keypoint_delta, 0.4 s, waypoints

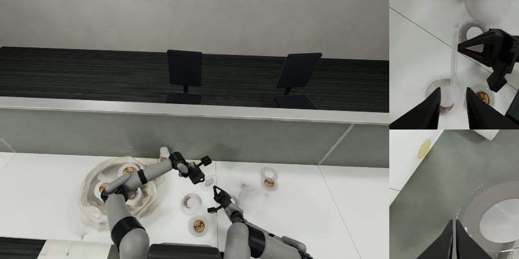R 135 1041 529, -45 15 88, -54 -83 -14, 3. L 51 925 523, 49 86 14, 48 -13 -87, 28. Camera 1197, 1 72 69, 100 -2 0

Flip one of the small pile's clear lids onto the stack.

R500500500497497500502504501 L524528508499499505504498496
